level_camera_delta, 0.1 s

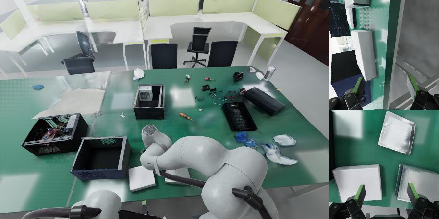R -95 932 450, -1 100 9, 98 -1 21, 88. L -142 1069 175, -20 50 84, 11 87 -48, 88. Camera 1095, -2 73 69, 100 2 0

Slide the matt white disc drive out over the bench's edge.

R464526510495499500500 L500500500500500500500
